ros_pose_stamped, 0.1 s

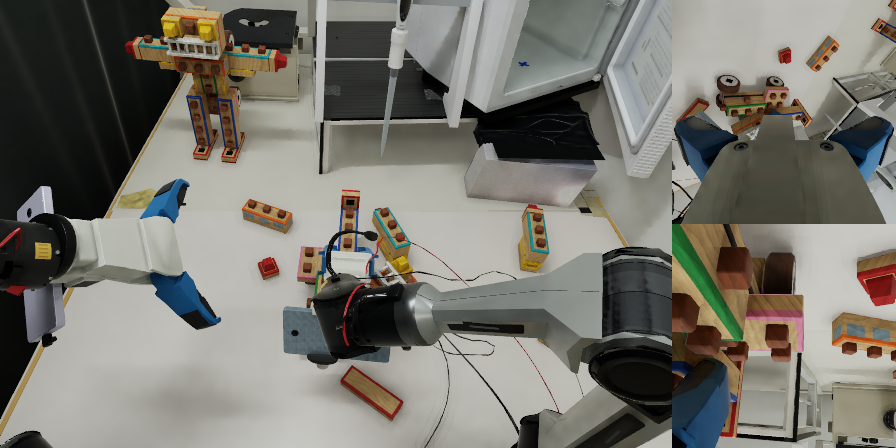R 325 -75 103, 74 -9 -67, 9 100 -3, 29. L 225 121 235, 53 -40 -75, 85 28 45, 47. Camera -136 -16 705, 66 -5 -75, -3 -100 5
right_pose: {position: {x: 0.3249, y: -0.0750, z: 0.1031}, orientation: {x: 0.038, y: 0.913, z: -0.032, w: 0.405}}
right_gripper: {position: 0.0289}
left_pose: {position: {x: 0.2253, y: 0.1212, z: 0.2347}, orientation: {x: 0.599, y: 0.717, z: 0.015, w: 0.355}}
left_gripper: {position: 0.0469}

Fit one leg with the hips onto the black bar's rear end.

right_pose: {position: {x: 0.3109, y: -0.0833, z: 0.0725}, orientation: {x: 0.038, y: 0.926, z: -0.049, w: 0.372}}
right_gripper: {position: 0.0000}
left_pose: {position: {x: 0.2253, y: 0.1211, z: 0.2348}, orientation: {x: 0.599, y: 0.717, z: 0.015, w: 0.356}}
left_gripper: {position: 0.0479}
